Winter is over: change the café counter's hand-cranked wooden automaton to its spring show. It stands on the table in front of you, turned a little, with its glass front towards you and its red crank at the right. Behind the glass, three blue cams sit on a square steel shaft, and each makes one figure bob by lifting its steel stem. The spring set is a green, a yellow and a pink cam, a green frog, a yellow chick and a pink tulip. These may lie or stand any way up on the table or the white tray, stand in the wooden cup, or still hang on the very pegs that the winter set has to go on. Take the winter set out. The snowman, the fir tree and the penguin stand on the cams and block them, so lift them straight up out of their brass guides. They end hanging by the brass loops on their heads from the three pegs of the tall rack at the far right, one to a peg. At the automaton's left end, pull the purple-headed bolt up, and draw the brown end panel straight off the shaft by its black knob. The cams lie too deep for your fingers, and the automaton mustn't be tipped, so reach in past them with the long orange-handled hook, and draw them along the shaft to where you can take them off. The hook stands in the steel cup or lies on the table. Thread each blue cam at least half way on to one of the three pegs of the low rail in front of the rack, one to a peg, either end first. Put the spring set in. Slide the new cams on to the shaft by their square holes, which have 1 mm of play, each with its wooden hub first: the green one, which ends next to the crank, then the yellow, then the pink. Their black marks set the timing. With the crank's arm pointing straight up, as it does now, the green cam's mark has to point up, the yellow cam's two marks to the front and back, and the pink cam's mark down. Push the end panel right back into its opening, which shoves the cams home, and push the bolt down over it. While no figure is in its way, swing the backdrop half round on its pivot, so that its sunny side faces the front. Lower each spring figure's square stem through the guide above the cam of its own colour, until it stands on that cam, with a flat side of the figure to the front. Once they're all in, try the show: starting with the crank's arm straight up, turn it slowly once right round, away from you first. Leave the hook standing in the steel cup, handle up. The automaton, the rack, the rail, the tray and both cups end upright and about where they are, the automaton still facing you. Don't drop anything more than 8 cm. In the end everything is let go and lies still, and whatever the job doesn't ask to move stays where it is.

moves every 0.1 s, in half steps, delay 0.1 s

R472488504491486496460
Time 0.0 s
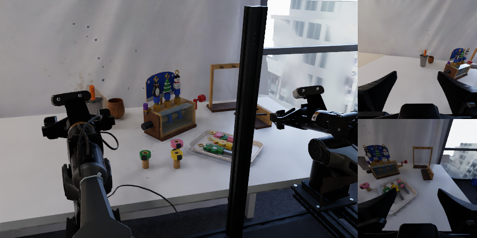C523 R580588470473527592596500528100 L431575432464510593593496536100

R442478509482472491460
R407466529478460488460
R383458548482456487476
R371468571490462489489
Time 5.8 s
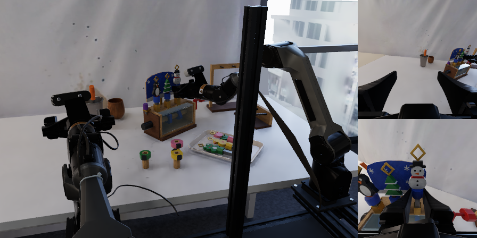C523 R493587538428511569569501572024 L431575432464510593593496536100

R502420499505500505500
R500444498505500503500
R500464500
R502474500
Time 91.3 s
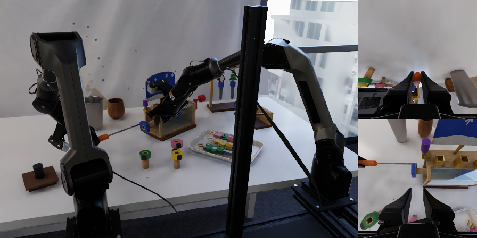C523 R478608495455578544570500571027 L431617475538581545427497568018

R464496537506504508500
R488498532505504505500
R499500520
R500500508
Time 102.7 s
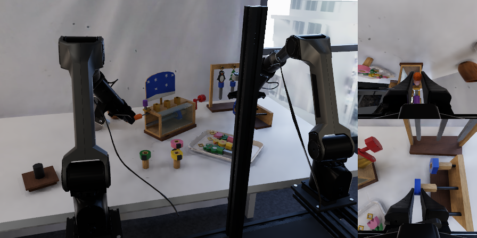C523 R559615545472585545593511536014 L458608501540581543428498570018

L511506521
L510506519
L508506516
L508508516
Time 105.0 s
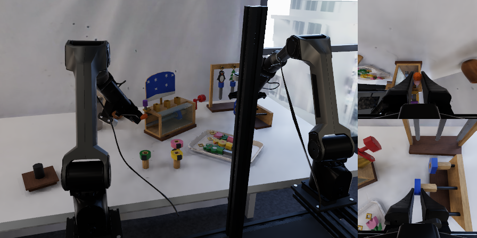C523 R560615545472585545593511536014 L462611507538581544427497569018

R520502509 L514532487
R526502512 L511526488
R528502513 L509520490
R530502513 L507514489
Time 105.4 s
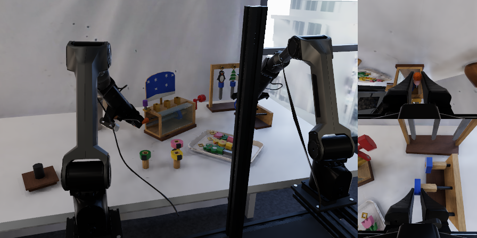C523 R563616547472585545592511537014 L463615507538581545427497568018

R530502511 L505512489
R526502511 L504510491
R520502509 L504508491
R513500507 L499506487
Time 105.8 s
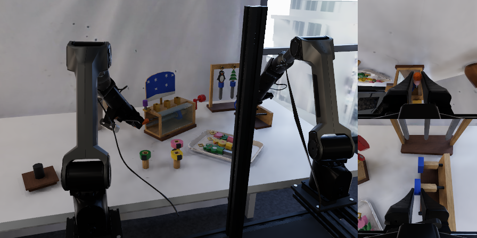C523 R568616548472585545592511537014 L463616506538581545427496568018

R505500503 L494506482
L487504478
L482502473
R502498500500500500514 L474500465
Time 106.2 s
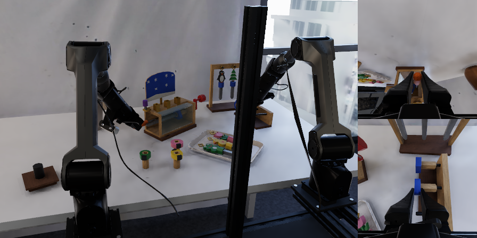C523 R569616549472585545592511537014 L462617505538581545426497568018

R502498500500500500514 L470498462
R506482491500500500511 L467496459
R512466484 L465494458
R498452458499498498500 L463494456
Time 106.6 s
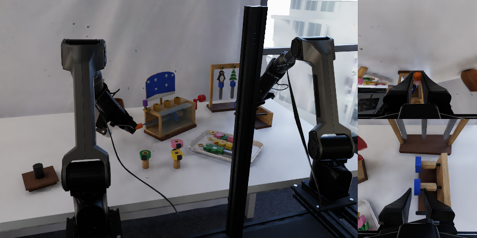C523 R569616548471585544592512537026 L457618500537582544427496568018

R485444437497494497500 L465494457
R445462412493488494500 L465494457
R414482399491480494500 L465494458
R390496393492476492500 L465494458
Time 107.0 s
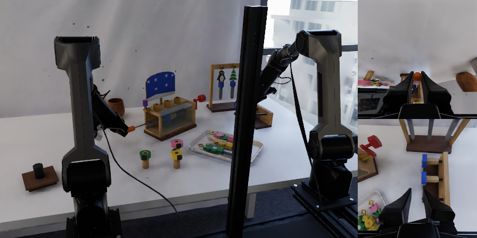C523 R566609539471586542591511540027 L451618493537582544427496568018

R382500395494474490500 L465494457
R379498407498476491500 L465494457
R376496416502476490500 L465494457
R374492428508478492500 L465494457
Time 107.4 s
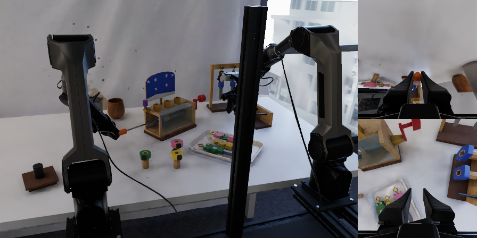C523 R545609521469589533584510553027 L444618487537582544427496569018

R370492433512478493500 L465494457
R367490439514480495500 L467494459
R364488442515480497500 L466494461500500498490
R361490445516482502500 L468496463
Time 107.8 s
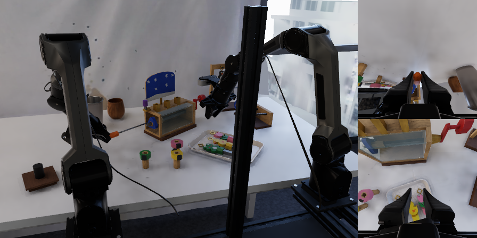C523 R523609509469589532576504565027 L438617481538581545427497568018

R361494445517482504500 L469496466
R361496443517484508500 L476496472
R359494445516486510500 L481496475
R356492448517488514500 L489496479
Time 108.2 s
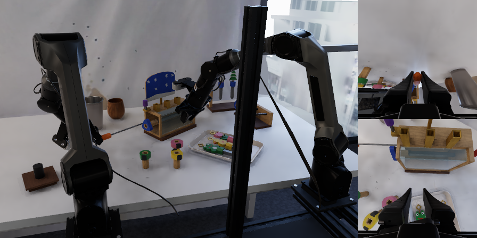C523 R501609499464586535569500572027 L433617478537581545426496568018

R356490450517490516500 L492496482
R369490478518498521500 L497496485
R383490506517506523500 L501496488
R427490536514512520500 L503496488
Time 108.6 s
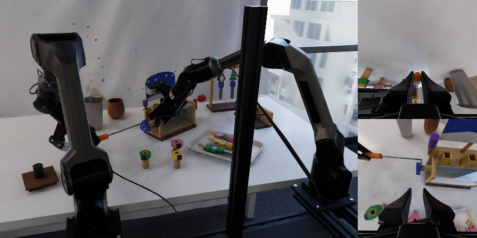C523 R478609492456580540566499575027 L431617476537581545426496568018

R463490551509514515500 L503496488
R485492537506508510500 L502496490
R492492523504504507500 L501498494
R496492509
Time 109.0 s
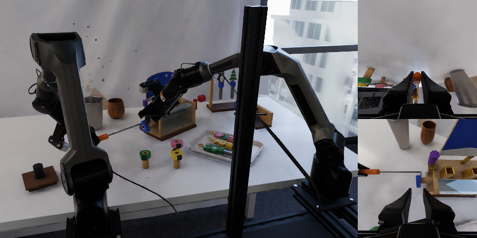C523 R472609499454576546571500570027 L431617475538581545427497568018

R495494503
R495494503
R496494501
R496496501
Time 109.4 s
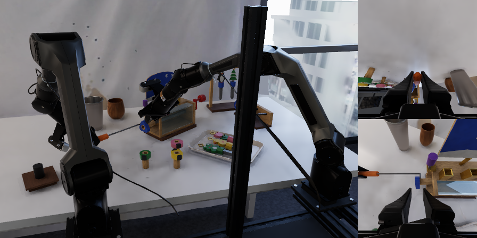C523 R471608499453574547571501570027 L431617475538581545427497568018

hold
hold
hold
R494514507503494497500
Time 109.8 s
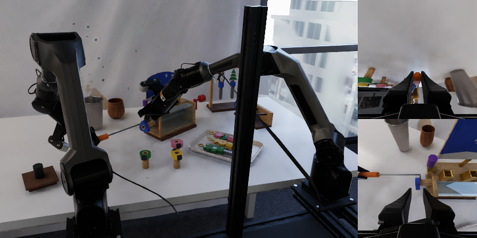C523 R471608500452574548571501570027 L431617475538581545427497568018

R486528515504490493500
R483534520504492493500
R480532522503496497500
R483526519
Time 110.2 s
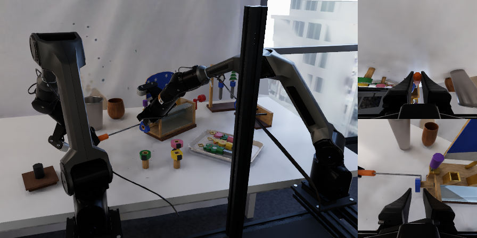C523 R469612501453574547568497573027 L431617475538581545427497568018

R483520519
R488510514
R494502509
R497498503
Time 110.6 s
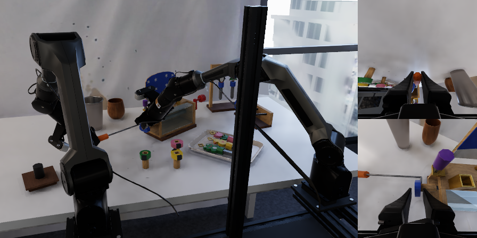C523 R467616504453575547568497573027 L431617475538581545427497568018

R497498503
R497498503500498500473
R499498504500498500473
R500500502498500500487
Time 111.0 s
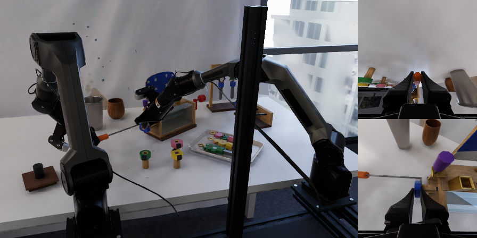C523 R467616504453574547568497573014 L431617475538581545427497568018

R500500500500500500487
R500500500500500500487
R492500492
R483500484
R476500473
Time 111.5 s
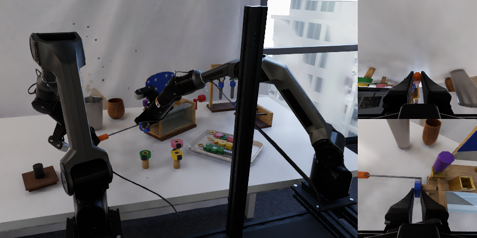C523 R467616504453575547568497573014 L431617475538581545427497568018

R467498467
R462498462
R459498457
R460498459501494502490
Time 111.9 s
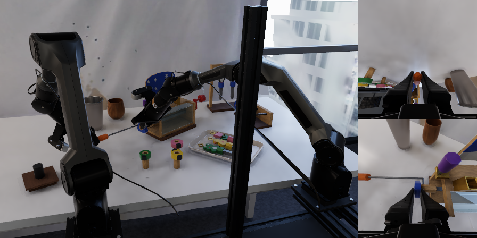C523 R464616502455575548570497571014 L431617475538581545427497568018

R467498465
R474498471
R479498474
R481496477
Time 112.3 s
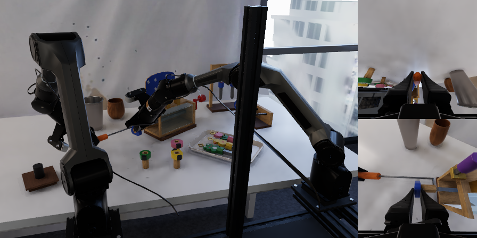C523 R459616497453575547568497573014 L431617475538581545427497568018

R482496479
R488498483
R495500486
R498500489
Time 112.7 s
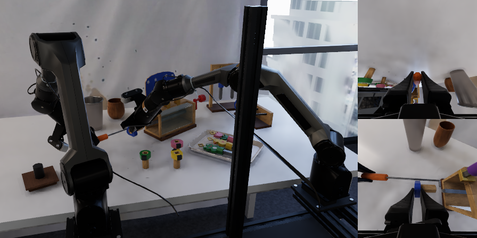C523 R456616495451574547567498574014 L431617475538581545427497568018

R500500492
R501502494
R502500492
R502500492
R501500494
